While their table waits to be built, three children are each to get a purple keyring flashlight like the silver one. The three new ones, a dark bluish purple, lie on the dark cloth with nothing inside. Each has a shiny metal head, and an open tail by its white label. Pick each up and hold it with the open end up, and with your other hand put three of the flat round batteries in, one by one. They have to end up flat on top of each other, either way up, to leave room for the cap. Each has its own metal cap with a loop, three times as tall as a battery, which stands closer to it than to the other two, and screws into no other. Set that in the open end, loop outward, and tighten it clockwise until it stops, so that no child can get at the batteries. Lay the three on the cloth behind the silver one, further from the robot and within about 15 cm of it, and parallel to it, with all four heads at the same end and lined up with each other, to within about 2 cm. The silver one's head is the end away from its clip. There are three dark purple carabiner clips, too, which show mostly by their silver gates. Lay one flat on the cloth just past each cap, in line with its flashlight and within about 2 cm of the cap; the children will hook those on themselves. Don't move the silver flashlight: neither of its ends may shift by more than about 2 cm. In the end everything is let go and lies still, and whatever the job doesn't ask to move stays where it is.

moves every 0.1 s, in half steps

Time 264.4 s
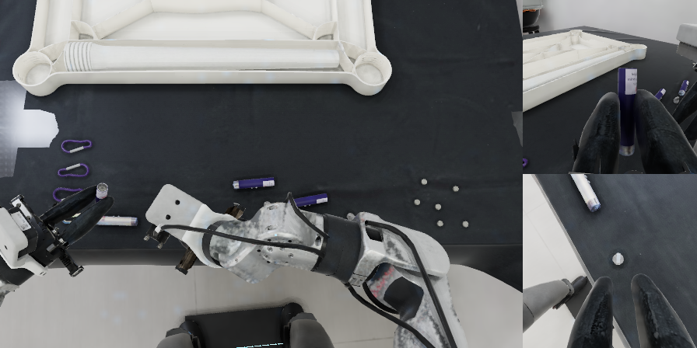C575 R478672278450583527547500588013e543632261 L456648286575505566566497425012e426630212

R497498494 L492496503
R496498496 L496498502
hold
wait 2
R498506502
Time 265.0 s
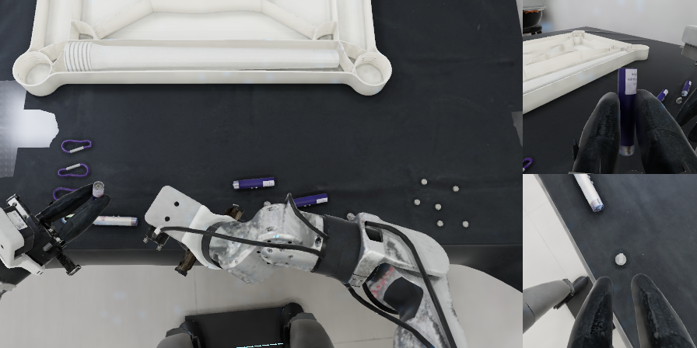C575 R477672278450582526547500588013e543632261 L455648286574505567567498426012e426630212

R493512505
R491516507
R493516509
R495514510
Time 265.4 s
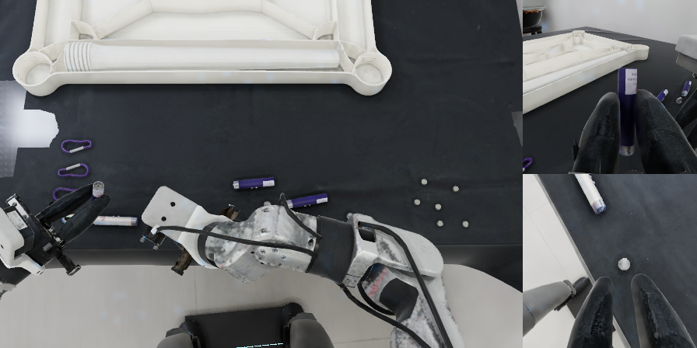C575 R476674278450582526547501588013e542632261 L455648286574505567567498426012e426630212

R495512510
R495510510
R495510510502502498500
R495508510
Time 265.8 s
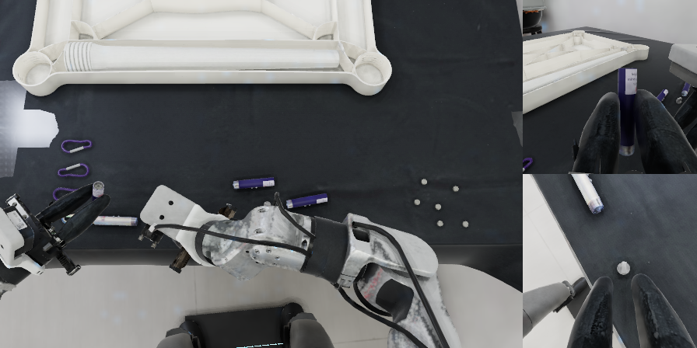C575 R475677279450583526547501588013e541633260 L455648286574505567567498426012e426630212

R495506510
R497504508
R497504508
R497504506
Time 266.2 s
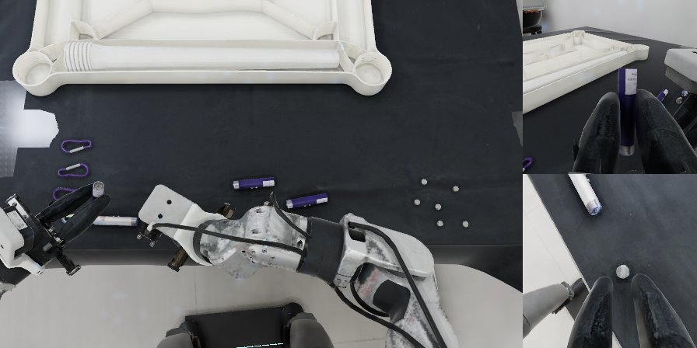C575 R474678279450583526547500588013e540633260 L455648286574505567567498426012e426630212

R497504506
R497504506
R497504506
R497504506
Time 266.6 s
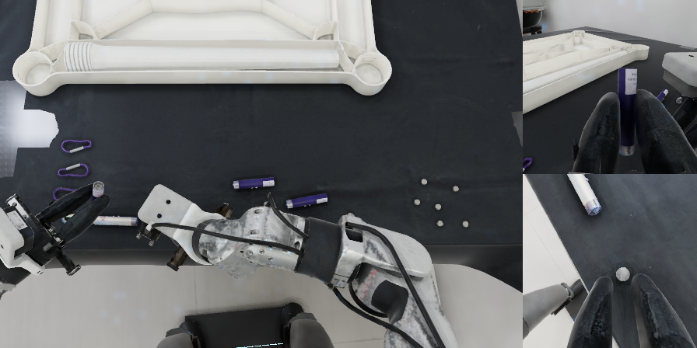C575 R474679280450583526547500588013e540633260 L455648286574505567567498426012e426630212

R497504506
R497504506
R497504506
R497504506
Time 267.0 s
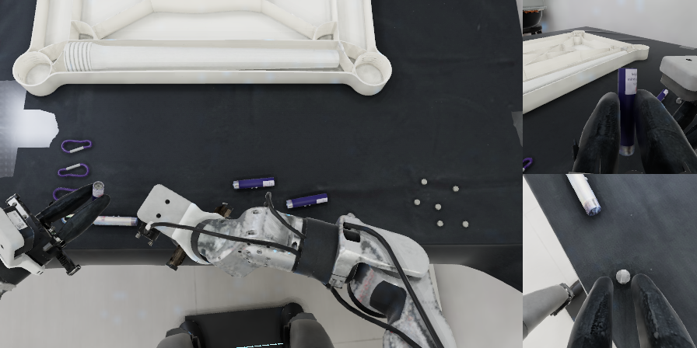C575 R473680280450583526548500588013e539633260 L455648286574505567567498426012e426630212

R497504506
R497502506
R499502506
R499500506
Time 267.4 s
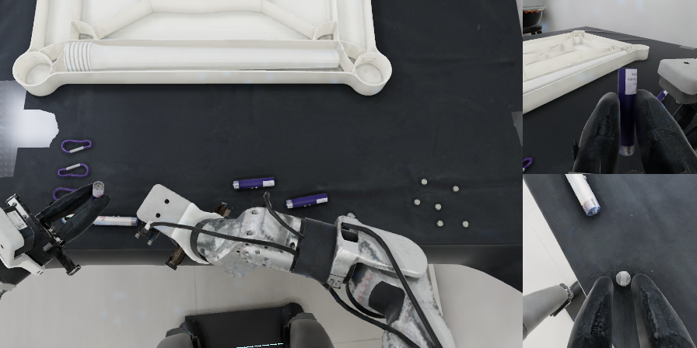C575 R473680280450583526548501588013e539634260 L455648286574505567567498426012e426630212

R499498506
R500498504
R500498504
hold
hold
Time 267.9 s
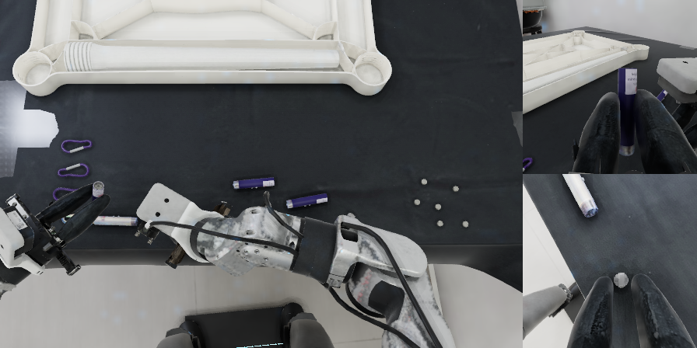C575 R473680281451583527548500588013e539633260 L455648286574505567567498426012e426630212

hold
hold
hold
R500500500500500500486
R500500500500500500486
